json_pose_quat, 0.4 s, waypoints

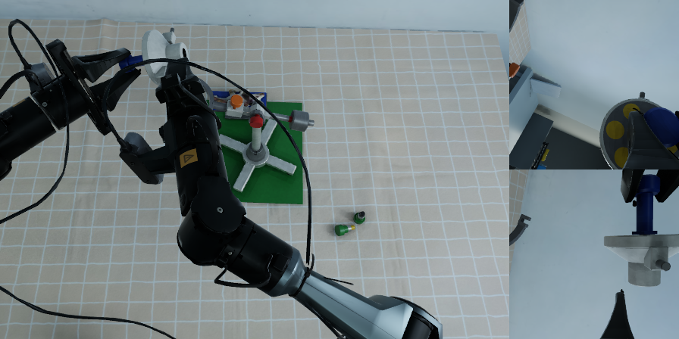R 370 53 435, 96 23 -18, 13 24 96, 50. L 416 148 404, 70 -71 -8, 36 25 90, 25. Camera 32 -47 927, 40 1 -92, 3 -100 0
{"right": {"position": [0.370, 0.053, 0.435], "rotation": [0.445, 0.413, 0.648, 0.459], "gripper": 0.050}, "left": {"position": [0.416, 0.148, 0.404], "rotation": [0.670, 0.602, 0.421, 0.109], "gripper": 0.025}}

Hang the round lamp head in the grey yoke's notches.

{"right": {"position": [0.370, 0.054, 0.435], "rotation": [0.446, 0.412, 0.649, 0.459]}, "left": {"position": [0.414, 0.146, 0.404], "rotation": [0.671, 0.604, 0.418, 0.099], "gripper": 0.000}}
